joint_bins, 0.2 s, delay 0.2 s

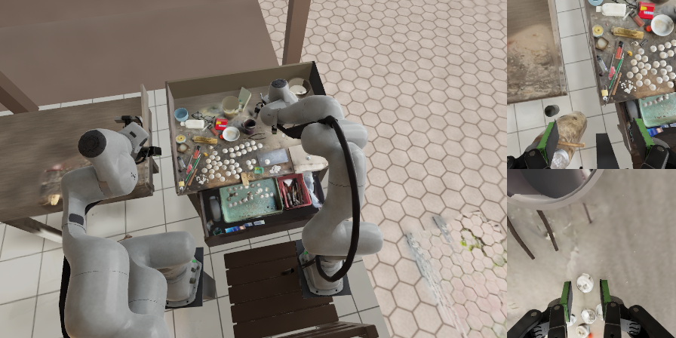R joints -4 48 18 -90 -19 135 -56, 687 -177 12, 0 0 -100, 98 -20 0, 37. L joints 5 -63 7 -161 2 125 9, 344 360 384, 46 0 -89, 0 -100 0, 88. Camera -196 -5 1238, 47 -3 -88, -7 -100 0

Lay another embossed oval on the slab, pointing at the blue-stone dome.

128 127 128 127 129 129 128 1 128 128 128 128 128 128 128 255
